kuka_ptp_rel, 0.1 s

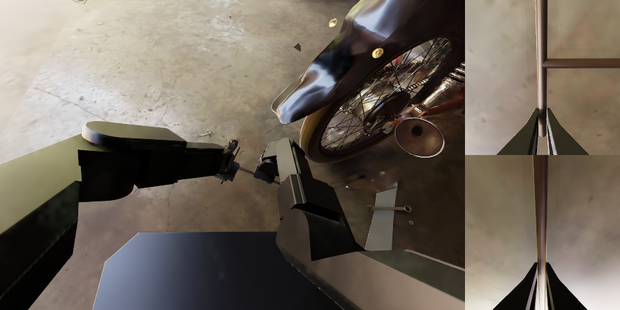R joints -25 -13 -19 -47 -113 -61 -36, 527 -93 55, 4 7 -100, -91 41 -1, 9. L joints 48 -6 -109 48 92 24 -37, 530 49 54, 8 -4 -100, -42 -91 1, 9. Torso joints 328. Base. Camera 219 23 755, 49 -1 -87, 0 -100 0

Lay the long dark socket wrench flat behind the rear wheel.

R: GRIP(0.0)
L: GRIP(0.0)
SET_base({forward 2.8, left 4.6, turn_left -0.39})
